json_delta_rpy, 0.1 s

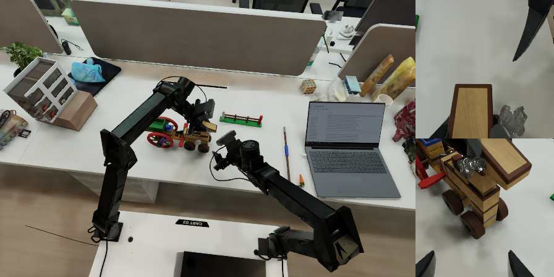R 320 -71 131, 61 61 -50, 71 -71 0, 59. L 400 -14 163, -6 -71 -71, -100 8 1, 31. Camera -101 -41 888, 52 3 -85, 9 -100 2

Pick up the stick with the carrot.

{"right": {"grip": 0.67}, "left": {"position": {"x": 0.1, "y": 0.1, "z": -0.8}, "grip": 0.00}}
